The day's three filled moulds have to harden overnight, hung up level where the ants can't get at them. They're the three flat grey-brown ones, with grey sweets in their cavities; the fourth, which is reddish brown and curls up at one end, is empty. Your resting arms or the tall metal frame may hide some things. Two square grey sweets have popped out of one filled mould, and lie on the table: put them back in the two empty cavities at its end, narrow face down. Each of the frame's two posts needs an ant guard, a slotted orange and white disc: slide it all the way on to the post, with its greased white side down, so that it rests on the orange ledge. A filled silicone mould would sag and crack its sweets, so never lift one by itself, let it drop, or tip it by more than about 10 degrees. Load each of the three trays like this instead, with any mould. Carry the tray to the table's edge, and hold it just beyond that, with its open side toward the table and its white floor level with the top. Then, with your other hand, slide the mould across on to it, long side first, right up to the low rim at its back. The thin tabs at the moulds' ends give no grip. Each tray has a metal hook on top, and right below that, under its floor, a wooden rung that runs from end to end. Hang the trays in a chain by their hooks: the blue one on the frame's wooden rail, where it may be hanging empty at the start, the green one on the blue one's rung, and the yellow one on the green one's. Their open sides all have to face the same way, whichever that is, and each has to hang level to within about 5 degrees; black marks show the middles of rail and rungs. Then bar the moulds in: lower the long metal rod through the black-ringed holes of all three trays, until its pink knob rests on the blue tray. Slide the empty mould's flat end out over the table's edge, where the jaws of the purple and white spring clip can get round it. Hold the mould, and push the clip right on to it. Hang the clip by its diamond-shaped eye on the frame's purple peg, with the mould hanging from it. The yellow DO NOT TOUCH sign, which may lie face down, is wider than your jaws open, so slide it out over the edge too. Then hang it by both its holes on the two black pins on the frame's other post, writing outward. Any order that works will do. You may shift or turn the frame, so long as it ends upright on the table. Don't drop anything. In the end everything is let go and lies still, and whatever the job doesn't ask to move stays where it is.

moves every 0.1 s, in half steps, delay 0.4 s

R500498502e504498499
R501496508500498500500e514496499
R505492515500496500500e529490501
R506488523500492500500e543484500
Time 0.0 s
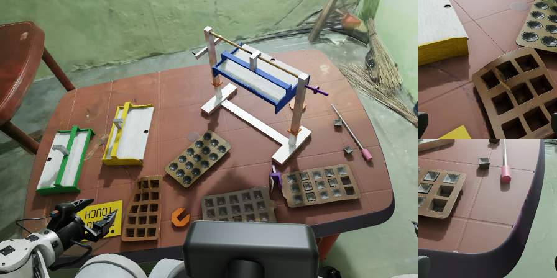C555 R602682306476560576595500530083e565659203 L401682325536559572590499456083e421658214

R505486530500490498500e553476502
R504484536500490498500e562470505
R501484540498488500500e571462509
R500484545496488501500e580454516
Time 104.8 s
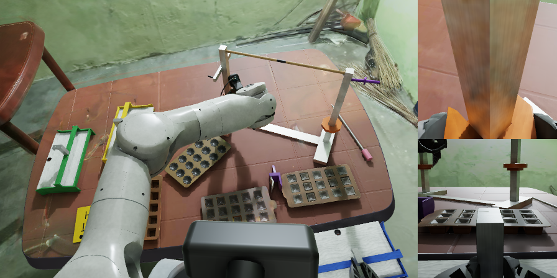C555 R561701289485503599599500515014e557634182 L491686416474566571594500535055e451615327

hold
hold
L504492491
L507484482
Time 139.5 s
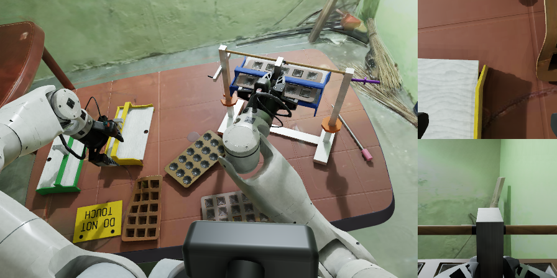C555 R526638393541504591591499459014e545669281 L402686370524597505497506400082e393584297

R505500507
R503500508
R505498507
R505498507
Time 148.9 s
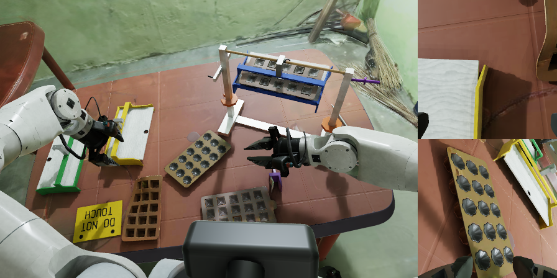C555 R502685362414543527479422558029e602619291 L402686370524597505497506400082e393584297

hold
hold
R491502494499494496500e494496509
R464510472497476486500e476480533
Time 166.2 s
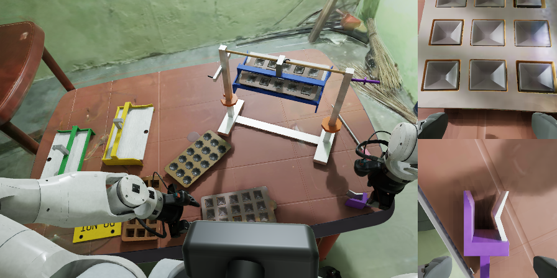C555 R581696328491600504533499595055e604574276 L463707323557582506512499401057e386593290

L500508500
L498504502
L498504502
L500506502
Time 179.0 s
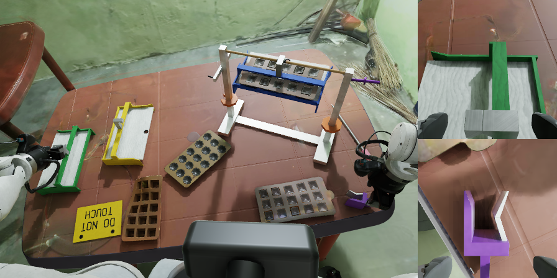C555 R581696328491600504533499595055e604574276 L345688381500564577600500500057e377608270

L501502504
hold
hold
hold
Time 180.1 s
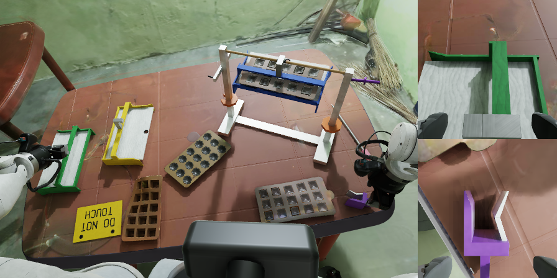C555 R581696328491600504533499595055e604574276 L345689382500564576600500500057e377607273

L498500500500500500468
L500500500500500500468
L500488500
L500476500
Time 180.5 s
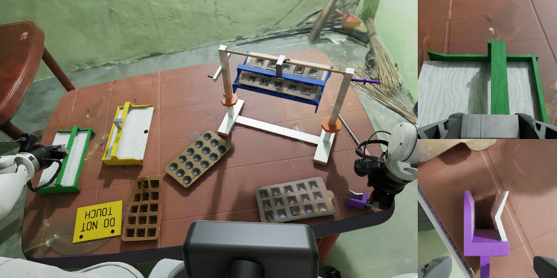C555 R581696328491600504533499595055e604574276 L346689383500564576600500500033e377607273

L498466502
L499464504
L499464504
L501464504
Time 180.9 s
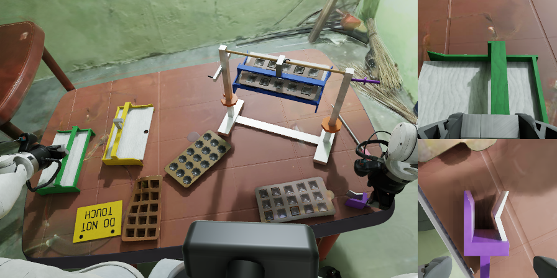C555 R581696328491600504533499595055e604574276 L346688382500565576600500499034e377607272

L501468504
L501480504
L500492502
L500496502
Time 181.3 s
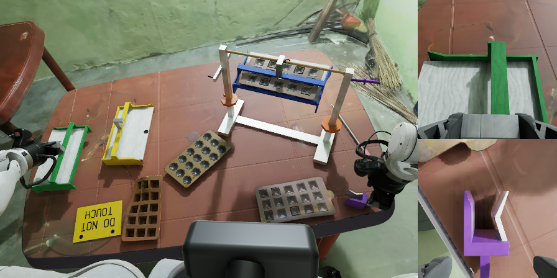C555 R581696328491600504533499595055e604574276 L345682382500565576600500499034e377608268

L498496502
L498496502
L498496502
L498496502
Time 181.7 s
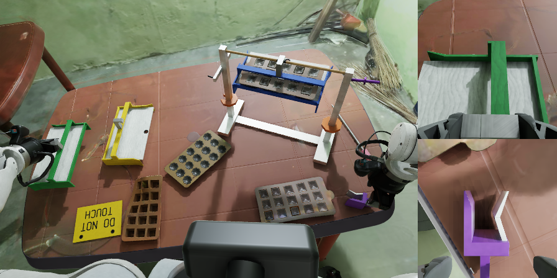C555 R581696328491600504533499595055e604574276 L346679382500565576600500499034e376609266

L498496502
L500496502
L500496502
L500496502
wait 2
L514494501501500496490e498504490
L548486495506500487490e498516466
L584468491513502479490e497530440
L599444486516506479490e501536427
L591432485518506485490e506534432
L559448489513504492490e506522454
L528478495506502497490e503508481
L506496499
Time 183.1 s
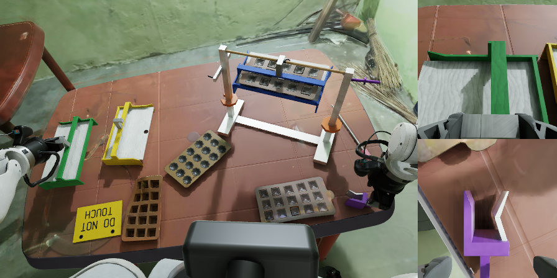C555 R581696328491600504533499595055e604574276 L354676381505561579600492500034e376612260

hold
hold
hold
L529490513500506500490e498494511
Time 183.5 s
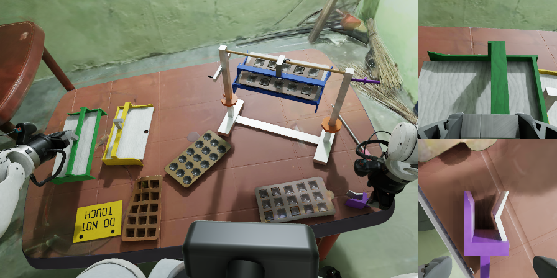C555 R581696328491600504533499595055e604574276 L366666379512554584599485496034e377617250

L608468545501522504490e494480536
L716442572501542508490e494462570
L808432562500560512490e499450596
L702462526499540508490e501468561
L716478489498544511490e508466564
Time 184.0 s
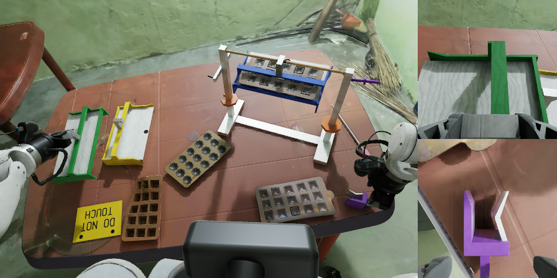C555 R581696328491600504533499595055e604574276 L371665381514554583599485493034e377615252

L768486455495554517490e517452584
L718482456498546511490e516462564
L657502437496536513490e517468550
L659510422495536515490e523464557
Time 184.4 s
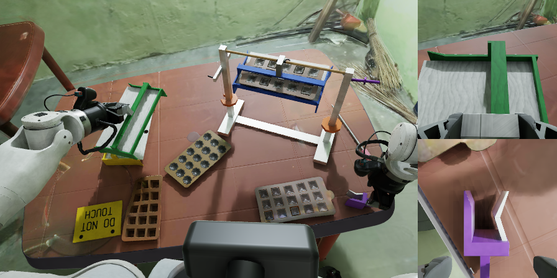C555 R581696328491600504533499595055e604574276 L417655391535555575592492463034e377607267

L644506421496536511490e521468549
L547506467499514506490e509488517
L507502495
hold
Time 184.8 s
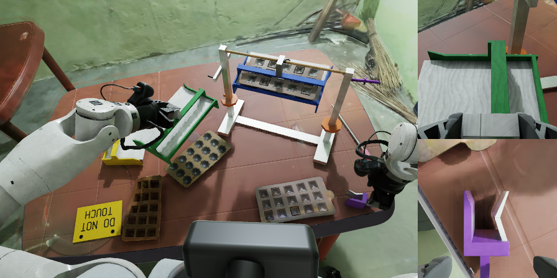C555 R581696328491600504533499595055e604574276 L454653383548561563580498440034e379601278

hold
hold
R440502517510498521500e509516496
R317486556533500561500e532550486
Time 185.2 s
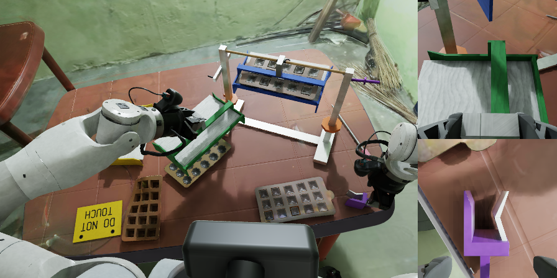C555 R581696328491600504533499595055e605575276 L472654373555564554570500428034e382597284

R244440581549508591500e544576474
R302420564540512576500e536564473
R418454527518508533500e516530485
R480490504503502508500
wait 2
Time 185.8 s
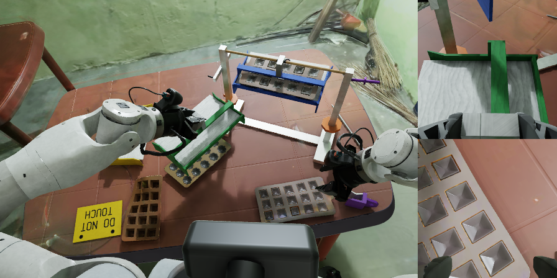C555 R546689340451583528538491592055e609583273 L472654373555564554570500428034e382597284

hold
hold
R493498505502500502500e499500504
R473496519511498504500e495506517
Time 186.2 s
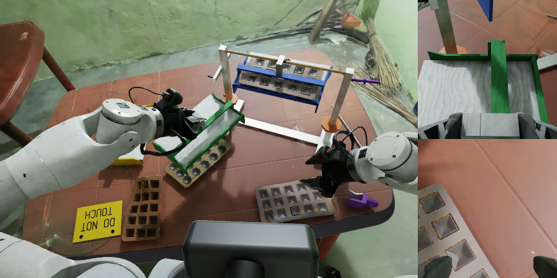C555 R540685342445577533541491591055e611586272 L472654373555564554570500428034e382597284

R441492535520496509500e488514535
R408486543528496517500e483526552
R378476543531498527500e479538561
R358464534531502537500e473554566
R348448524527506546500e471566564
R354440512520510553500e468578559
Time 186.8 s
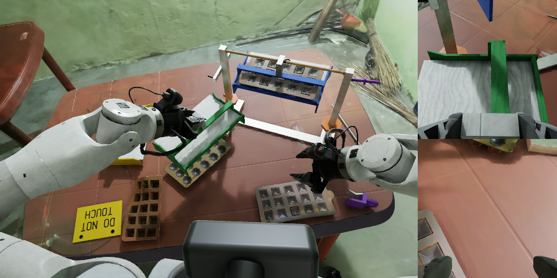C555 R531683348440569541541482590055e609589277 L472654373555564554570500428034e382597284

R373432505515516558500e466584549
R401436502506520556500e468584536
R429446499501520549500e472576523
R455458500497518539500e476560514
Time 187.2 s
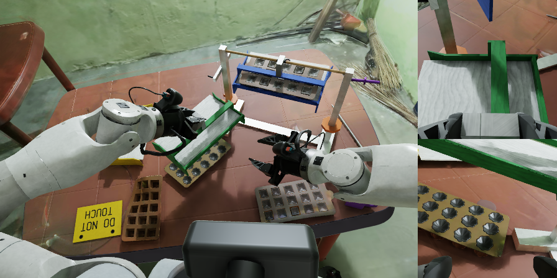C555 R504673357427539557551476582055e604599289 L472654373555564554570500428034e382597284

R475476498496510525500e485536507
R489490498498504511500e494516503
hold
hold
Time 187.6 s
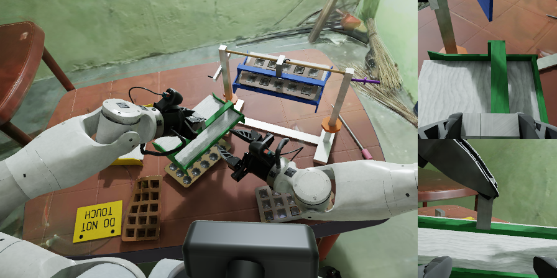C555 R486660359428508569569494572055e598614296 L472654373555564554570500428034e382597284

hold
hold
R489502506500498500489
R482502515500498500489
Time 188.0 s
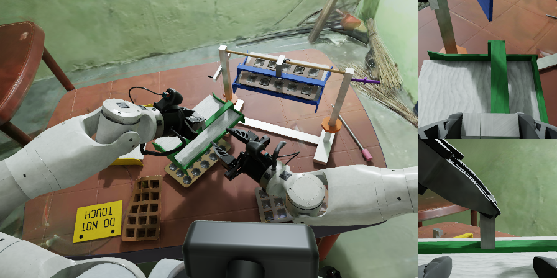C555 R484658359430504572572500570055e597618297 L472654373555564554570500428034e382597284

R482502524502500500493
R482502524
R490502514
R490502514
R487504517
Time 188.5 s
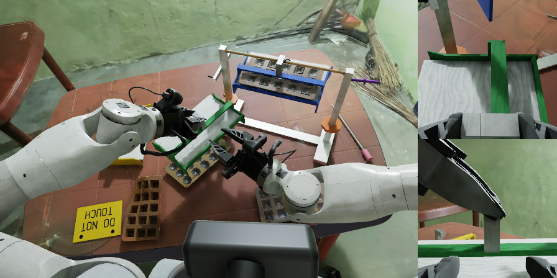C555 R482658360429503571571500571045e595618299 L472654373555564554570500428034e382597284

R485502519
R489502516
R489502516
R490502514
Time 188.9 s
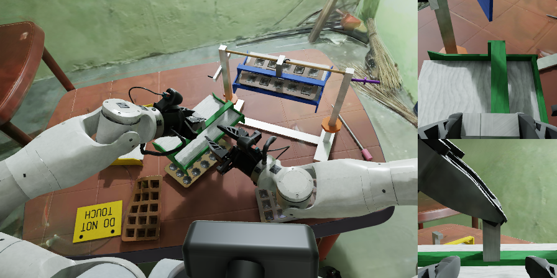C555 R479659364430503571571500570045e592619301 L472654373555564554570500428034e382597284

R492502512
R492502510
R492502510
R494502509
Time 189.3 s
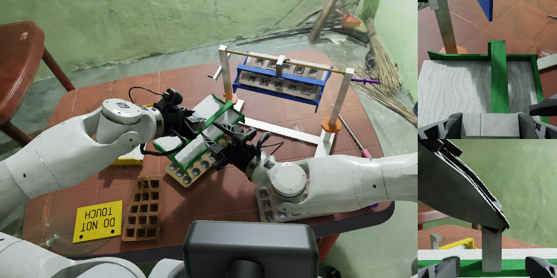C555 R476659367430503571571500570045e589620303 L472654373555564554570500428034e382597284

R496502509
R496502509
R496500509
R495502507
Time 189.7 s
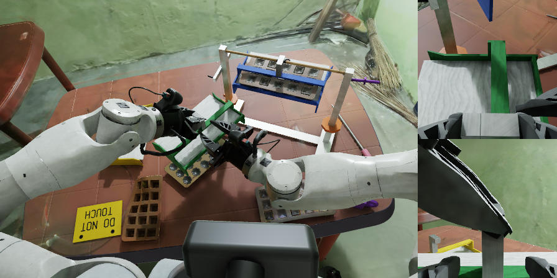C555 R474659368430503571571500570045e587620304 L472654373555564554570500428034e382597284

R495502507
R495502507
R495500507
R495500507
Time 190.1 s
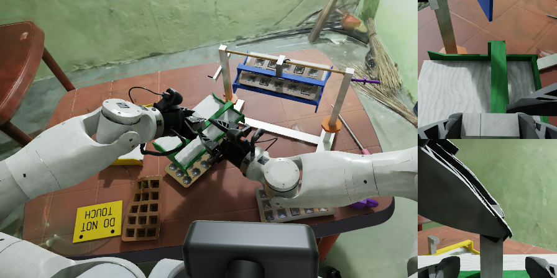C555 R473659370430503571571500570045e586620305 L472654373555564554570500428034e382597284

R497502505
R499502504
R497502505
R497500505
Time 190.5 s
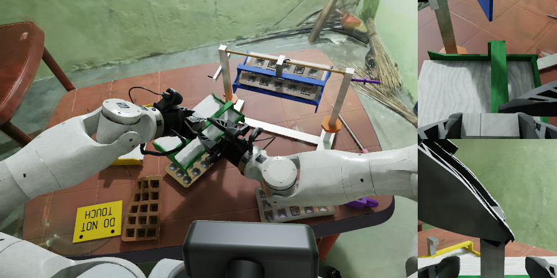C555 R472659371430503571571500570045e585621306 L472654373555564554570500428034e382597284

R497500505
R497502507
R499502506
R501502504500502500460
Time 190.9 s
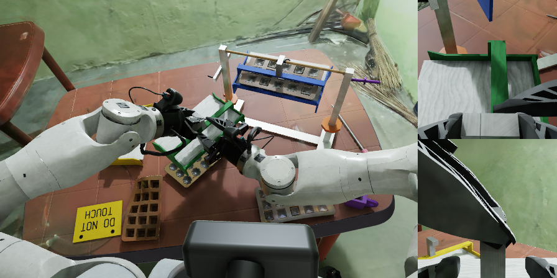C555 R472659371430503571571500570045e584621306 L472654373555564554570500428034e382597284

R500500502500502500460
R500500500500500500469
R498500500500498500487
R498500500500498500486
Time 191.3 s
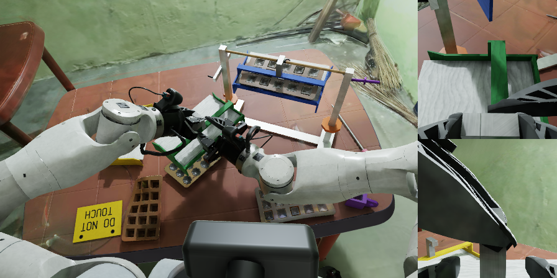C555 R471659372430503571571500570038e584621307 L472654373555564554570500428034e382597284

R500498500500500500486
hold
hold
hold
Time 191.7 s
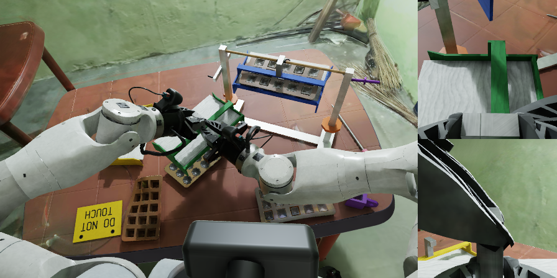C555 R471659372430503571571500570014e584621307 L472654373555564554570500428034e382597284

hold
L500500500500500500528
L500500500500500500528
L500500498500500500523
L500502498500500500505
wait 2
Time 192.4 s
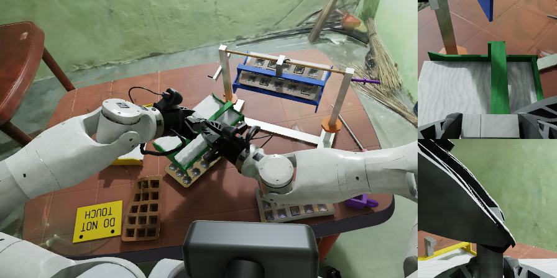C555 R471659372430503571571500570014e584621307 L472654373555564554570500428046e382597284

hold
L491494494
L485486486
L485480484
L485480484
L485480484
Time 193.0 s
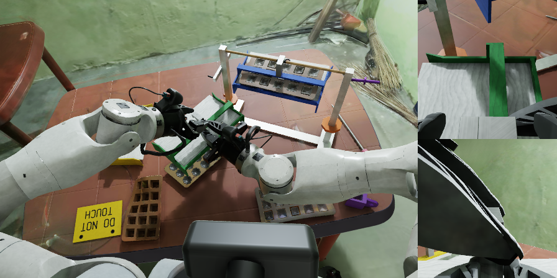C555 R471659372430503571571500570014e584621307 L472653373555564554570500428060e382597284

L485480484
L487484486
L494492491
L499498496
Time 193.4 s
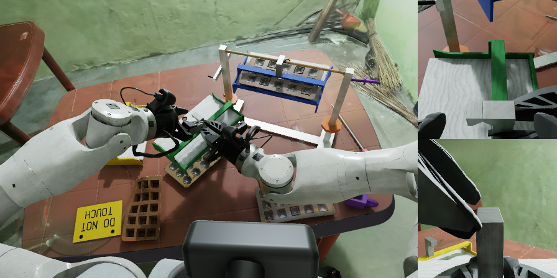C555 R471659372430503571571500570014e584621307 L468650370555564554570500428060e380599279

hold
hold
hold
R506502499e504500497
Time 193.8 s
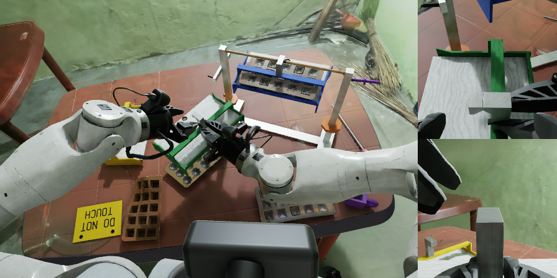C555 R471659372430503571571500570014e584621307 L466648368555564554570500428060e378601275

R526510499502500498490e517496491
R552520497505500493490e535494479
R579532490504500491490e551492466
R600538480504498491490e562488452
R616546469506498489490e570486438
R630550456504500487490e574484426
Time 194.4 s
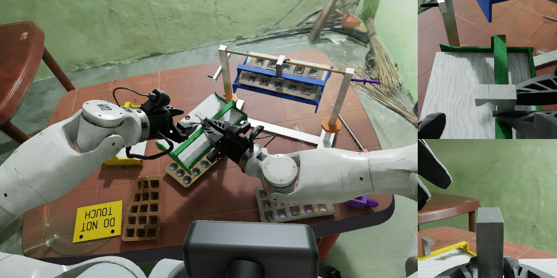C555 R475660373430503572572498570014e587620305 L466648368555564554570500428060e378601275

R635552437502498487490e575480409
R634548419500498490490e570478396
R628546401498498490490e564478385
R615538384497498492490e554478374
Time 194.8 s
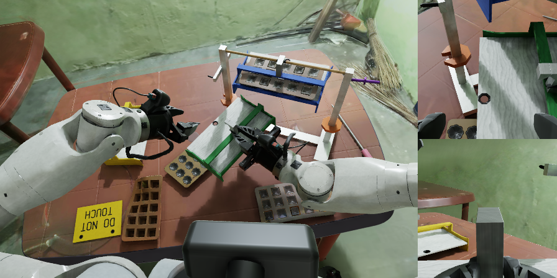C555 R496667368430504571570489570014e599618294 L466648368555564554570500428060e378601275

R601530372495498497490e541480367
R579522366494498501490e526482365
R559514365495500505490e512486366
R535504368495500507490e499488370
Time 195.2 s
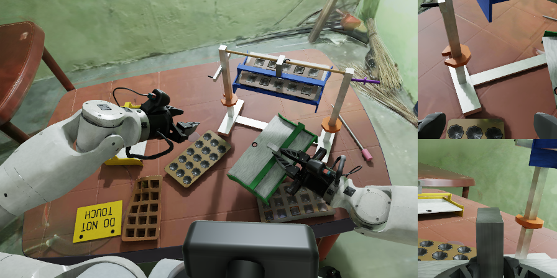C555 R523676351429508569568483572014e613614272 L466648368555564554570500428060e378601275

R518496375496500509490e488488378
R500488386498500511490e479492386
R489482404502500512490e473498399
R484480422502500512490e471498418
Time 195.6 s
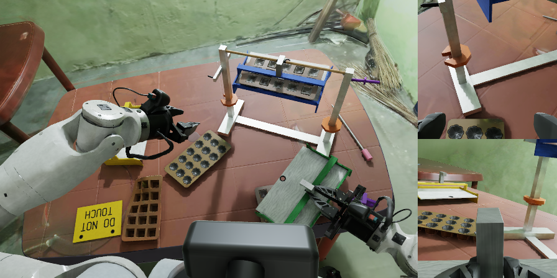C555 R539679324427509568566484573014e618610245 L466648368555564554570500428060e378601275

R483482440502502510490e474498434
R482484459501502508490e479498453
R487490476e487498474
R494494489e494498489
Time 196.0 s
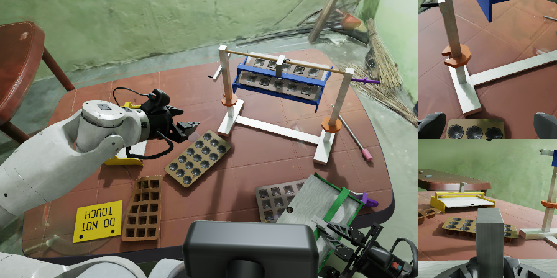C555 R539677302426504567566488574014e614608223 L466648368555564554570500428060e378601275

R495498495
R496498499
R496498499
hold
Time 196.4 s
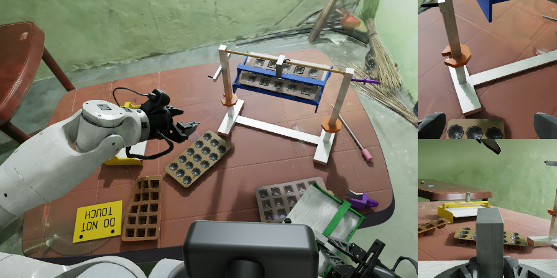C555 R537674295426501568567490573014e610608214 L466647368555564554570500428060e378601275

hold
hold
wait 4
R506504499500502500490e497500494
R520512496499510496490e488502478
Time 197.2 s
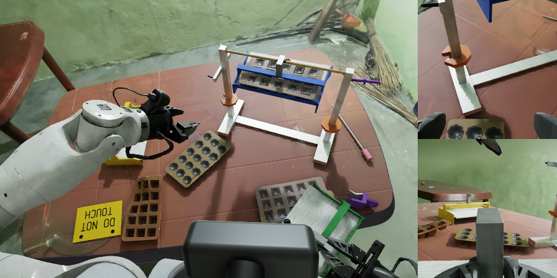C555 R537674295426500568567490573014e610608213 L466647368555564554570500428060e378601275

R537526493499518494490e474506456
R551538489497526492490e458514438
R554548482497532492490e442522425
R551554477497536494490e428530420
R540558472496540499490e415540422
R523558471496540503490e404546428
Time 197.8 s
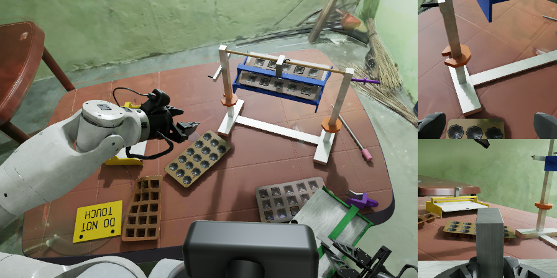C555 R541677294433503574573489567014e606609207 L466647368555564554570500428060e378601275

R501556473497538507490e395552438
R482552481497536509490e392554453
R463544488500532512490e396552466
R455538498501528514490e405548479
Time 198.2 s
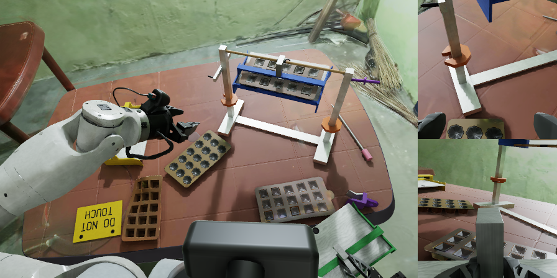C555 R550688288454506589588488546014e590616192 L466647368555564554570500428060e378601275

R454528504501522514490e417542489
R461518507502514510490e436530495
R475512507501508506490e463518499
R491504504e486508501
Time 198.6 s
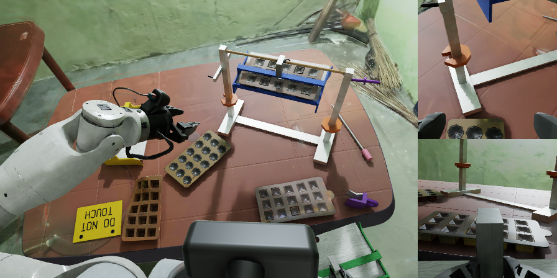C555 R546698285476505597597494524014e570625183 L466647368555564554570500428060e378601275

hold
hold
hold
hold
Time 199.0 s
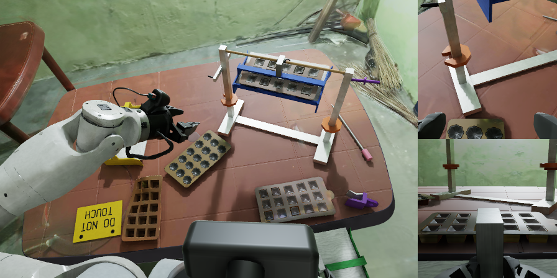C555 R539701286485503599599500515014e558631182 L466647368555564554570500428060e378601275

L503498504e501496506
L512498510505506503500e505490517
L528498517510516508500e512480532
L543502523512526512500e519472549
L558504526515534516500e530468562
L573510521516542519500e540466574
